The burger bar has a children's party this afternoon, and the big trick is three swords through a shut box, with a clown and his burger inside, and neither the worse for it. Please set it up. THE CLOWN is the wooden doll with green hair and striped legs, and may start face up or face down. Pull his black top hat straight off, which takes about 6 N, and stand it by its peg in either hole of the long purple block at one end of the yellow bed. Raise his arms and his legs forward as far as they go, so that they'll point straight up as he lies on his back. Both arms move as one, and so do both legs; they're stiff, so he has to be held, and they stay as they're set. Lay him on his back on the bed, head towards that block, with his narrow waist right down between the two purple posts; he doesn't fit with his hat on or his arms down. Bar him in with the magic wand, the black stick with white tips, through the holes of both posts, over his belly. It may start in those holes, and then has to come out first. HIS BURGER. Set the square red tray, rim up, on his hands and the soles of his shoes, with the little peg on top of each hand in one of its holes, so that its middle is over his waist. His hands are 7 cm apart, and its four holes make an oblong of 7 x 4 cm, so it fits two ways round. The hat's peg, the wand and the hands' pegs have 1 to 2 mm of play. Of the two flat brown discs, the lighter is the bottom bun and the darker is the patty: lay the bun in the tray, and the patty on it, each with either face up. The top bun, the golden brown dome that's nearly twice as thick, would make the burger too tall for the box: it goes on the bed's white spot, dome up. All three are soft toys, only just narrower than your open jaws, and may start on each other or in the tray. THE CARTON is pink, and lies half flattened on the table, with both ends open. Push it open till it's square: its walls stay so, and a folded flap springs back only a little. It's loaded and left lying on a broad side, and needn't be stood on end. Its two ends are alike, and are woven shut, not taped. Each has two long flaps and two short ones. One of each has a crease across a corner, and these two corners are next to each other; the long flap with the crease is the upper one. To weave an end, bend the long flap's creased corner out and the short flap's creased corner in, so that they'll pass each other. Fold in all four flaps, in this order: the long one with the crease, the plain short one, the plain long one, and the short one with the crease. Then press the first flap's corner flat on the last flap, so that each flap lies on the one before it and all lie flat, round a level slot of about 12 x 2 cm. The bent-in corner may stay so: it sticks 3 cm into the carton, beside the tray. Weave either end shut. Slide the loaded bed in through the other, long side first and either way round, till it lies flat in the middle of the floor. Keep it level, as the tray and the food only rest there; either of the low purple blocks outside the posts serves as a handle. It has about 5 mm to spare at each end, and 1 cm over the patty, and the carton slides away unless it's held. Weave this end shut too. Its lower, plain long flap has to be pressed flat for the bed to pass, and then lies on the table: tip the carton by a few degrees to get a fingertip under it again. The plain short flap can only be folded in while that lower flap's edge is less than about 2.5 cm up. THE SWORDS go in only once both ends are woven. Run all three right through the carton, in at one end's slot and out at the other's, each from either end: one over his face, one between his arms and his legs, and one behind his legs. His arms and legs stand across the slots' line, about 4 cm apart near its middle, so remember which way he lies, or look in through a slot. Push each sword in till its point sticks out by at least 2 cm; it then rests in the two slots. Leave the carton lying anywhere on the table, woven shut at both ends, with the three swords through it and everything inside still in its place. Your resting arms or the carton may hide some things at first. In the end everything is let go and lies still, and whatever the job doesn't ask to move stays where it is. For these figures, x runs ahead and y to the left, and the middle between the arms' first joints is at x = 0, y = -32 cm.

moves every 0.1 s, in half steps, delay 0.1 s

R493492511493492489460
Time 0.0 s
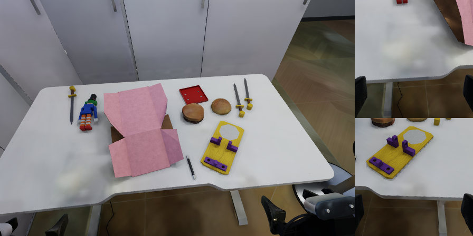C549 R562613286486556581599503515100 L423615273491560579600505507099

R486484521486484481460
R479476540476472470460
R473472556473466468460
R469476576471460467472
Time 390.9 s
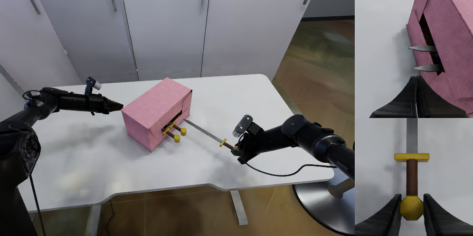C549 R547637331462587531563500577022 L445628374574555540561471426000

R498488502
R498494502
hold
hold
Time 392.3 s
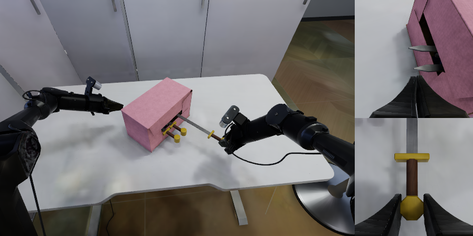C549 R535634339459586531561501579022 L445628374574555540561471426000

R458510547
R458508547
R460508547502502498490
R473510536
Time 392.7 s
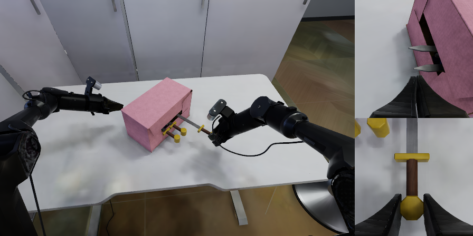C549 R528634345458586530561502579022 L445628374574555540561471426000

R477510530
R480510528
R484510527
R486510525
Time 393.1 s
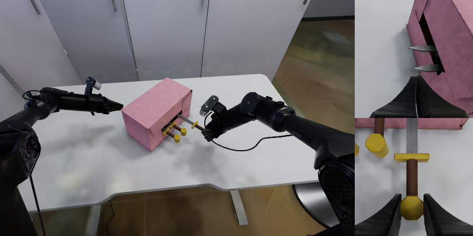C549 R523634349458586530561502579022 L445628374574555540561471426000

R490510521
R490508521
R490508521
R490508521
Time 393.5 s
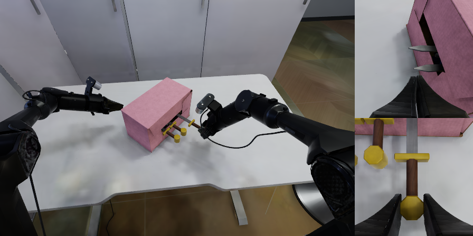C549 R521634351458586530561502579022 L445628374574555540561471426000

R490510519
R494510518
R499510514
R503510510
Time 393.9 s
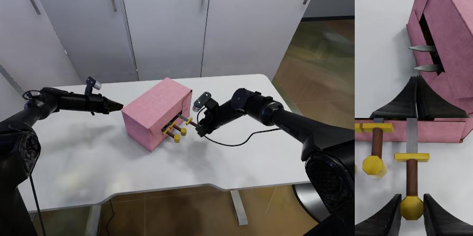C549 R518634353458586530561502579022 L445628374574555540561471426000

R503510508
R503510508
R503508506
R504504504
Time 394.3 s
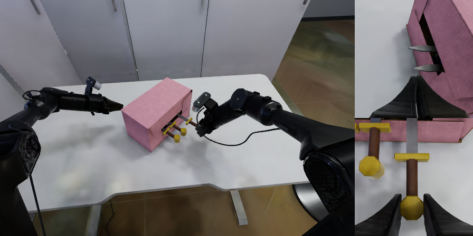C549 R519635353459586531561501579022 L445628374574555540561471426000

hold
hold
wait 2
R494500505
R487500511
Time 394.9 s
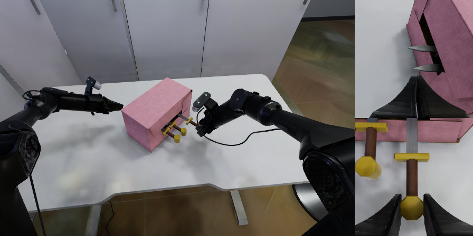C549 R519635354460586531562500579022 L445628374574555540561471426000

R479500516
R474500518
R476500518
R479502516
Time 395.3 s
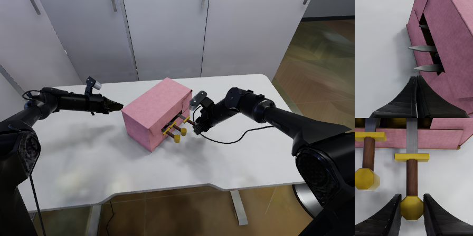C549 R515636357460586531562500579022 L445628374574555540561471426000

R483502515
R489500509
R489500509
R487500509
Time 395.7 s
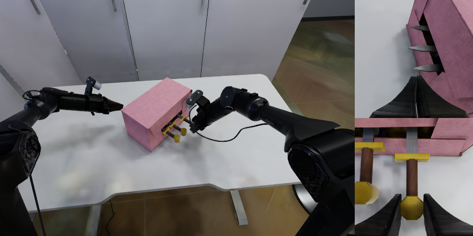C549 R513637358460586531562501579022 L445628374574555540561471426000

R485500511
R487500511
R491498507
R496498504
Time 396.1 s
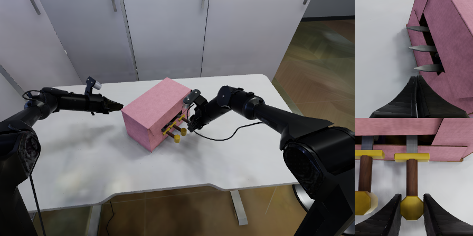C549 R511638360460586531562501579022 L445628374574555540561471426000

R498498502
R498498502
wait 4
R500498500500502500514
R500498500500502500508
R500498500500502500505
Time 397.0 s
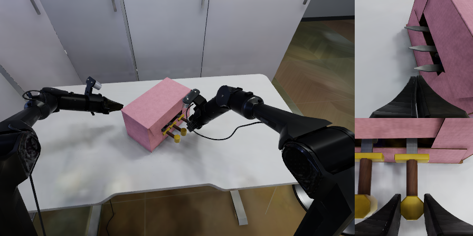C549 R511637360460586531562500578027 L445628374574555540561471426000

hold
hold
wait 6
R506482495 L482488498500488500540
R513462489 L464476497500474500540
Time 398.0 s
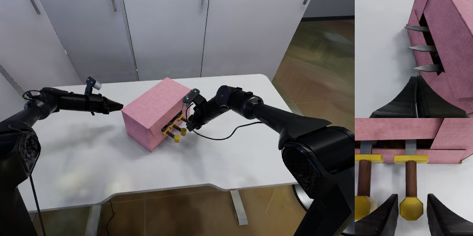C549 R511637360460586532563500578029 L444628374573555540562471427011

R522448480 L446460495500462502529
R526442474 L434446494502456502509
R543446466 L431438490502458502500
R554452458 L431438484500462500500
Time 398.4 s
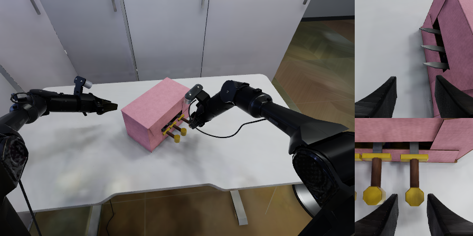C549 R514628357460586533562499578029 L435621372563556554576472441039

R554466458 L443448485500470500500
R550480458 L453458486498474502500
R543486462494498498500 L459468486498478504500
R537488463 L465472489498482504500
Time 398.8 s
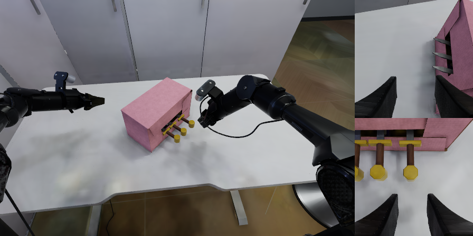C549 R522621352461586533563498578029 L427613369555556562583471453039

R531490468 L469476489498484504500
R524494472 L473480492500488502500
R516500479 L482486494500492502500
R514500481 L484488497500492502500
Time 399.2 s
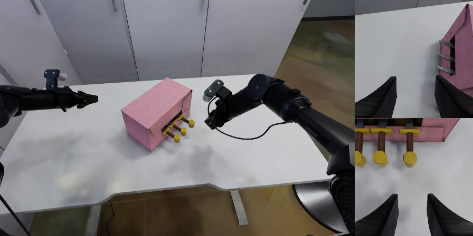C549 R526619349461586533563498578029 L424610368551557565586471458039

R514500481 L486488497500492502500
R514498481 L484486495500492504500
R514498479 L482486494500492504500
R514498479 L480486494500490504500
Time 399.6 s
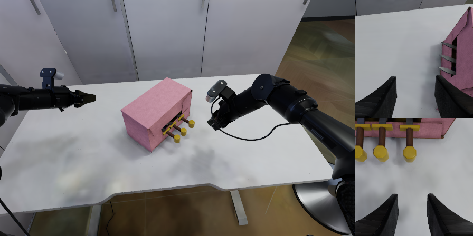C549 R528618347462586533562498578029 L422609367549557566587471460039

R511500483 L484488497500492502500
R505504486 L488492499502494502500
R501504488 L492496499
R501506488 L494496499
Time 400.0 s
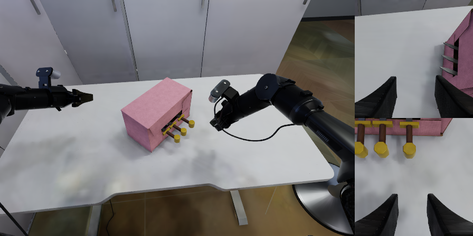C549 R529617346462586533562498578029 L421608367547558567588471463039

R501506490 L494494501
R501506490 L494492501
R501504492 L494494501
R501502494 L496496502
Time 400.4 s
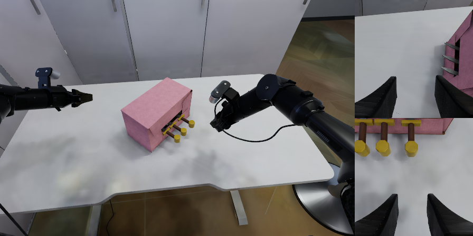C549 R529618346461586532562499578029 L420608367546557567589472463039

hold
hold
hold
hold
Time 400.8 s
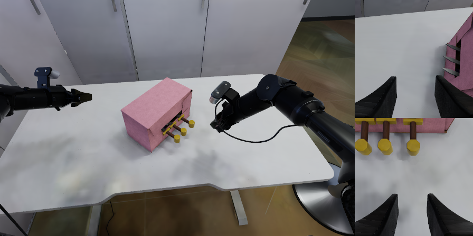C549 R529618345461586531562500578029 L420608367546557568589472464039

hold
hold
hold
hold
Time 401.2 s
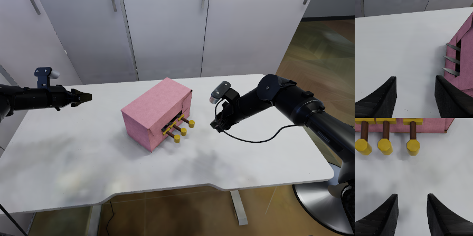C549 R529618345461586531562500578029 L420608367546557568589472464039

hold
hold
hold
hold
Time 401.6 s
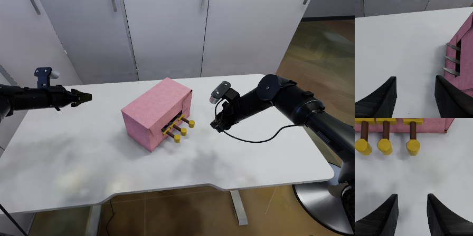C549 R529618345461586531562500578029 L420608367546557568589472464039

hold
hold
hold
hold
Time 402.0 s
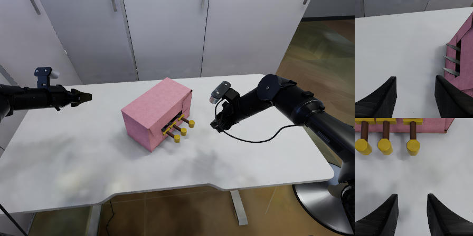C549 R529618345461586531562500578029 L420608367546557568589472463039

done
